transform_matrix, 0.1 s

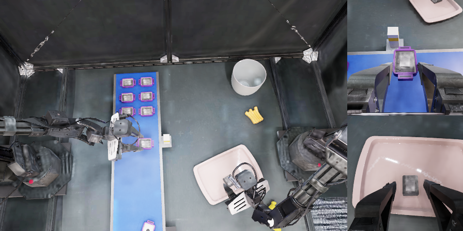R -86 -185 34, 64 35 -69, 46 -89 -2, 41. L 54 119 96, -4 -77 -64, -100 4 1, 37. Camera -238 21 1019, 39 -2 -92, -6 -100 0
right matrix: 0.617 0.461 0.638 -0.086 0.300 -0.887 0.350 -0.185 0.727 -0.025 -0.686 0.034; gripper: 0.041
left matrix: -0.016 -0.999 -0.040 0.054 -0.640 0.041 -0.767 0.119 0.768 0.013 -0.640 0.096; gripper: 0.037

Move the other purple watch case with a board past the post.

right matrix: 0.617 0.461 0.638 -0.086 0.300 -0.887 0.351 -0.185 0.727 -0.025 -0.686 0.034
left matrix: 0.007 -1.000 -0.005 0.115 -0.523 0.001 -0.852 0.116 0.852 0.008 -0.523 0.092; gripper: 0.026
